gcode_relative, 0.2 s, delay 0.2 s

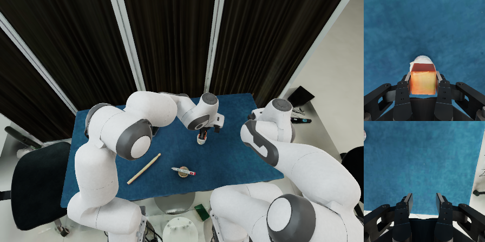R 286 -400 193, 0 0 -100, 15 -99 0, 39. L 400 -165 97, -1 1 -100, -95 33 1, 36. Camera -112 -14 1137, 50 -3 -86, -8 -100 0

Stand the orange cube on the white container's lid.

T1 G91 G1 X0.0 Y0.0 Z0.0 A0.0 B0.0 C0.0 S39.6
T2 G91 G1 X-0.1 Y0.5 Z-1.8 A0.0 B0.0 C0.0 S0.0
